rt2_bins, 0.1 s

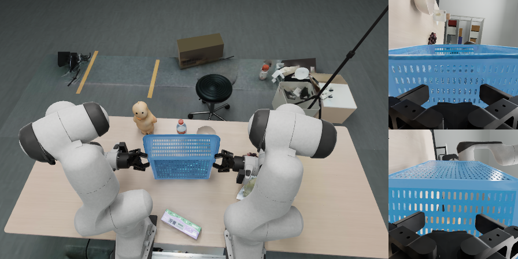R 296 -84 170, 10 99 0, 11 -1 99, 85. L 279 197 174, 8 -100 -4, 10 -3 99, 85. Camera -158 -36 1143, 54 4 -84, 5 -100 -1

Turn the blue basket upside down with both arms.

0 129 128 125 125 148 121 0 129 128 125 131 147 136 0
